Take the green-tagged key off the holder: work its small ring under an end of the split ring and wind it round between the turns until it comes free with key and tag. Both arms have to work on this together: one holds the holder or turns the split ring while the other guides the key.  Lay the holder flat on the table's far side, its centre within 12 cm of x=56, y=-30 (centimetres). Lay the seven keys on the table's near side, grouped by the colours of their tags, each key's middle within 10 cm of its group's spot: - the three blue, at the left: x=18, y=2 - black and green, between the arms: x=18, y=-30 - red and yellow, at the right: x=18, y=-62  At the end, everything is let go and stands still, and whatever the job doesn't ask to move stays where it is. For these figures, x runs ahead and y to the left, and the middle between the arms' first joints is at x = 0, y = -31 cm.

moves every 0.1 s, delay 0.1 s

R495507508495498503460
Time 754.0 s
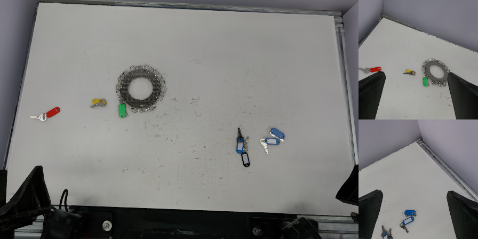C578 R600617244545504589585528456089 L426615248489496599594468509089

R496507509495497504460
R497506509495495504464
R486510519493483507490
R471513530490470510494
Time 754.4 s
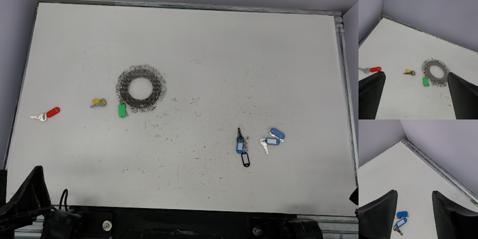C578 R607619242559511580575529441042 L426615248489496599594468509089

R461517540487462513500
R458519542485461513500 L504500515498500501460
R458516537487464511500 L508501529496500502460
R461507528492470506500 L511500543494501502464
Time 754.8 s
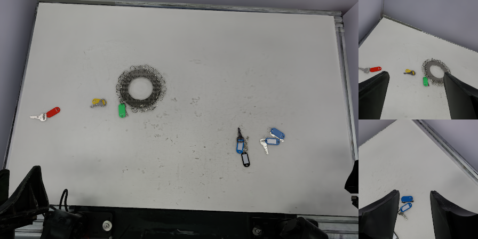C578 R603628251539532586581532451042 L426616249489497599594468509064

R473494515498481501500 L509497536496501502491
R481495513497486499500 L510492535499501501494
R482499513496488499500 L515489535502504501500
R480504515493487499500 L519490542501504502500
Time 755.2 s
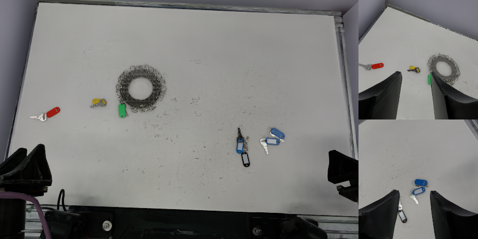C578 R593634257516543589588535468042 L430619261490508599595472512042

R487502512495491498500 L511493535
R489503510495493497500 L511496534502500502500
R488503509495493497500 L512496533503500502500
R484507510493490497500 L514498538503500503500
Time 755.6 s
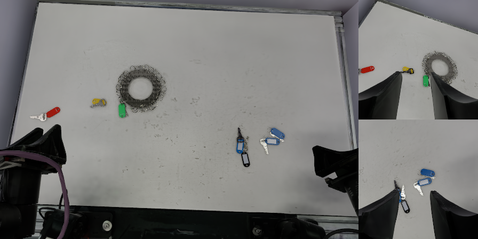C578 R588639260506553585591533473042 L434622272492514599596475512042

R489504509495493497500 L511498531503500502500
R489506508495493496500 L511504529502499503500
R486506507496492494500 L513505527503499503500
R481510507494489493500 L516507530503500503500
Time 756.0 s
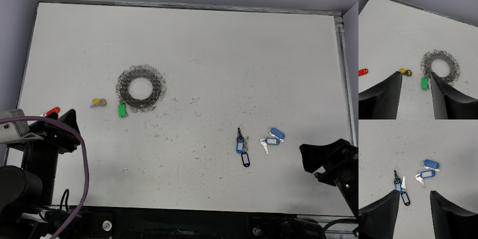C578 R583645262499561579593530478042 L439628281492519598597479512042

R487508507495492494500 L512504525504499503500
R487513505494493494500 L511511523502499503500
R485516503494493494500 L513513521503499503500
R478522501492490494500 L516514523504500503500
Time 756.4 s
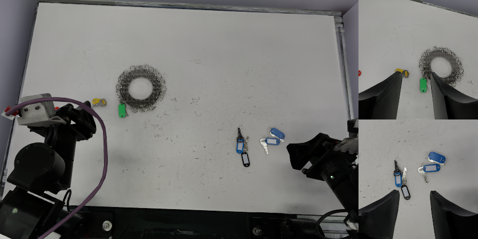C578 R578650263494568573595526484042 L443635288492524597598483512042

R484519501494493495500 L512510518504499503500
R487520500494494494500 L512513515503499503500
R487518500495493493500 L512512514505499502500
R483519500495491492500 L515521516504499502500
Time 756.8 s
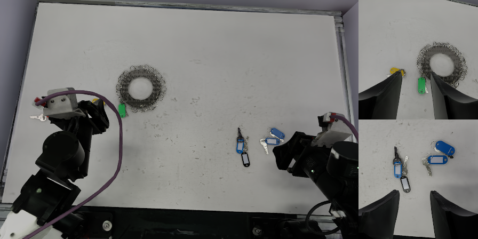C578 R572658262490577564598519492042 L449645293492527596599488511042

R487515501496493494500 L511518512503499502500
R489516501497493493500 L510517511504499503500
R488516501497493492500 L511513511505499503500
R485516500497491491500 L513520511504500504500
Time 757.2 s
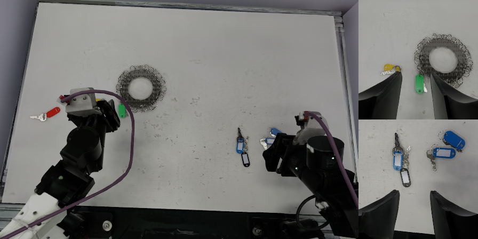C578 R567664260490583555599512499042 L452656295492530595599492511042

R487513502498492493500 L511518509503500504500
R490511503499494494500 L508512508504499503500
R492509504501495495500 L508504508506499501500
R490509504501494495500 L507504507505499501500
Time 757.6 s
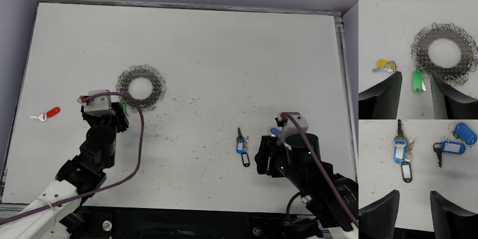C578 R564669258491587548600507507042 L456665297492533594599497510042

R491508504501495495500 L506506505504499501500
R492506505502496496500 L505503505504499501500
R494504505502496497500 L504501504504499501500
R494503506503497497500 L504499504504499501500
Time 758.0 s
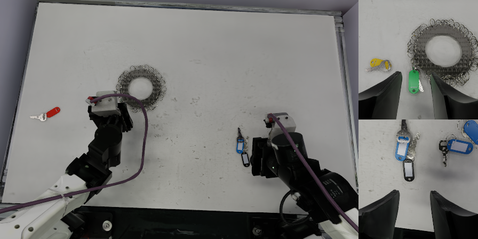C578 R562672257492589545599503511042 L457670297492534594600499509042

R495503505502497497500 L503499503504499501500
R494504505502497497500 L503500503504499501500
R494504505502497498500 L503501503503499502500
R495502506503497499500 L502499503503499501500
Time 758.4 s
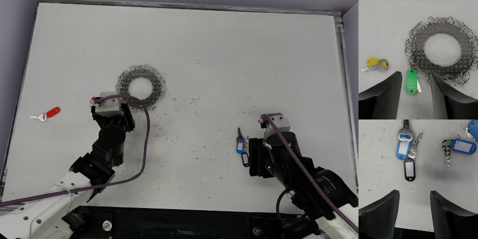C578 R561674257493590543599501514042 L458672298491534594600500509042

R496500506504498499500 L502496503504499501500
R497499506504499499500 L501492503504499500500
R497498506504499499500 L501492502504499500500
R498498506504499499500 L500493502504499501500
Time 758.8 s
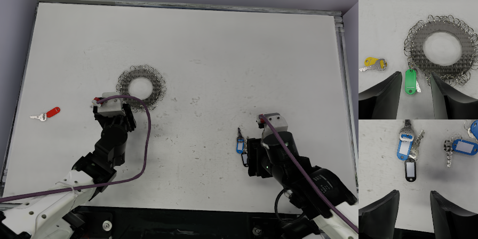C578 R560674257493590543599501514042 L459673298491534594600500509042

R498498506504499500500 L500493502504499501500
R498499505503499500500 L500494501503499501500
R499499504 L500496501
R499499502
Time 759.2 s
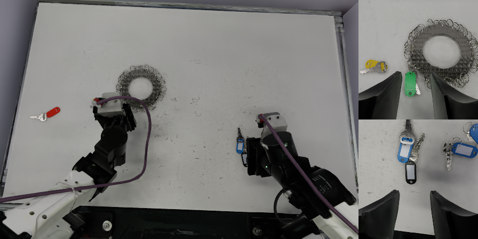C578 R560674258493589545599500515042 L459672298490531595599500510042

hold
hold
hold
hold
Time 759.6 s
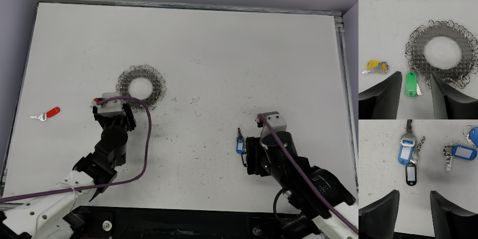C578 R560674259493589546599500515042 L458671298490530595599500510042

R496514500 L499510500
R492529501500499500500 L497520499
R489538502 L496527498
R490535505 L495529498
R491523509503501502500 L496521501502500498500
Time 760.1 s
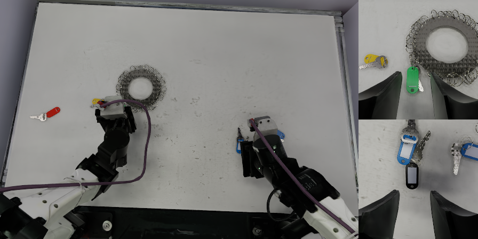C578 R559683257494590542598498519042 L457679297489533594599503510042

R493515511504502504500 L498515503504500497500
R494511510504503503500 L499510504504500496500
R495510507503503503500 L499507504504500496500
R496508505502503502500 L499504504504500497500
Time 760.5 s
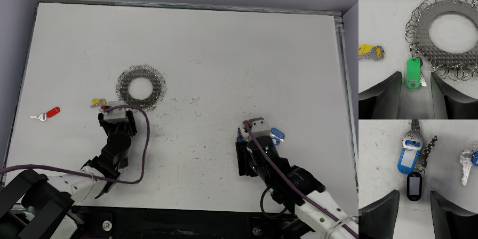C578 R557690258493589544598498519042 L457686297489533594599503510042

R497507504501503502500 L499505504503500497500
R497505503501503502500 L498504503
R498506503500503502500 L498504503
R499507502500503502500 L498505502
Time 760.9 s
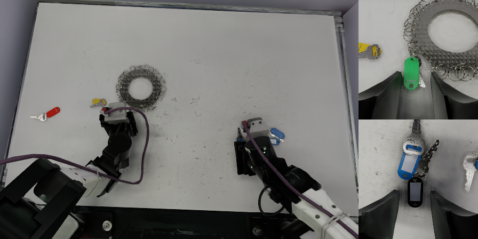C578 R557692259493589545598498519042 L457688297490531595599501510042

R498508501500503502500 L498508502
R499507500499503501500 L497507501
R500507499498503501500 L497503501
R501507497498503500500 L497502500
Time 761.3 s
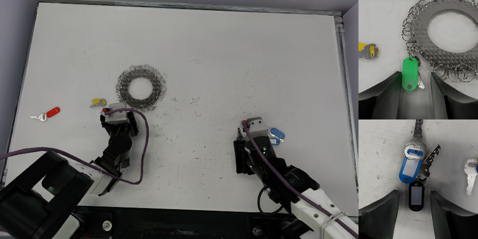C578 R556692260492588547598499519042 L457689297490530595599500510042

R501507497498503500500 L497502500
R502507496497503500500 L497503500
R502507496497503500500 L497502500
R502507496497503500500 L497502500
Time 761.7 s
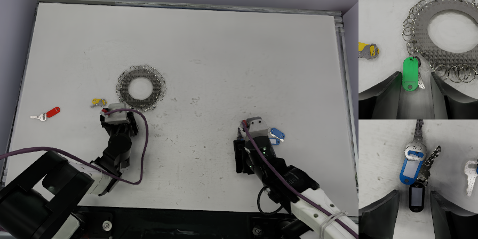C578 R556692260491588548598499519042 L457689298490530595599500511042

R502507496497502500500 L499502500
R502507496497502500500 L500502499
R502506496497502500500 L501502499
R502506496497502500500 L501502499
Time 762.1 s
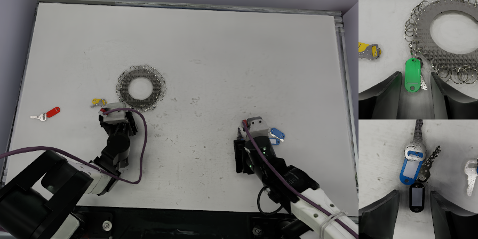C578 R556692260492588548598499519042 L456689298490530595599500511042

R502506496497502500500 L501502499
R502506496 L501502499
R502506496 L500502499
R502506496 L500502499
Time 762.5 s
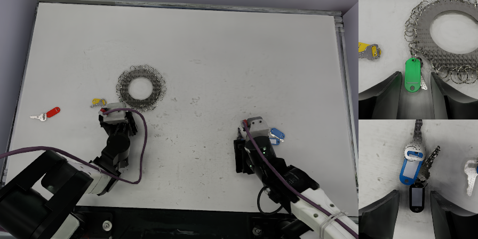C578 R556692260492587548598500518042 L456689298490530595599500511042

R502506496 L500502499
R502506496 L500502499
R502506496497501500460 L500502499499500501460
R502506496497501500460 L500502499499500501460
R502507494497501500471 L499502499499500501471
R502507493496500500480 L499503499499500501478
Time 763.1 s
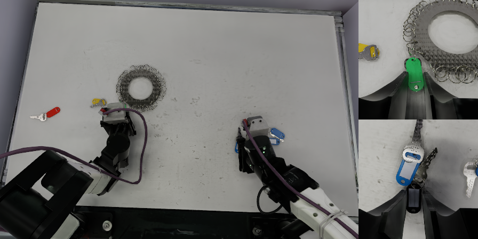C578 R556692261492587549598499518021 L457689298491529595599499510023

R502507493496500500480 L499503499499500501478
R503507492496500500480 L499503499499500501478
R503507492496500500490 L499502499
R503507492496500500490 L499503499
R503507492496500500490 L499502499
R503507492496500500490 L499502499
R503507492496500500490 L499502499
R503507492496500500490 L499502499
R503507492496500500490 L499502499
R503507492496500500490 L499502499
R503507492496500500490 L499502499
R503507492496500500490 L499502499
R503507492496500500490 L499502499
R503507492496500500490 L499502499
R503507492496500500490 L499502499
R503507492496500500490 L499502499499500501514
R503507492496500500490 L499502499499500501505
R503507492496500500490 L499502499
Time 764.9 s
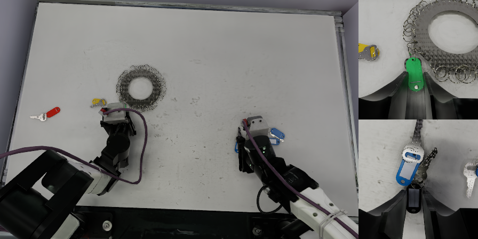C578 R556692261492587549598499518021 L457689298490530595599500510031

R503507492496500500490 L500501499499500500495
R503507492496500500490
R503507492496500500490
R503507492496500500490
